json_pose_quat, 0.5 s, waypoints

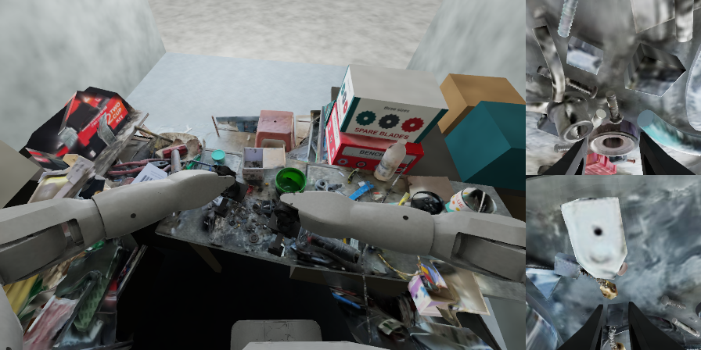R 433 -9 14, 0 -1 -100, 38 92 -1, 19. L 590 161 13, 26 -12 -96, 43 90 0, 40. Base. Head 0 55. Camera 162 58 767, 57 0 -82, -1 -100 -1
{"right": {"position": [0.433, -0.009, 0.014], "rotation": [0.001, -0.195, -0.981, 0.003], "gripper": 0.019}, "left": {"position": [0.590, 0.161, 0.013], "rotation": [0.140, 0.216, 0.966, -0.031], "gripper": 0.040}, "base": [0.000, 0.000, 0.000], "head": [0.000, 0.967]}

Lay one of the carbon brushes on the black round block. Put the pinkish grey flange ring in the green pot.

{"right": {"position": [0.432, -0.010, 0.012], "rotation": [0.000, -0.193, -0.981, 0.004], "gripper": 0.002}, "left": {"position": [0.588, 0.162, 0.011], "rotation": [0.140, 0.216, 0.966, -0.029], "gripper": 0.024}}
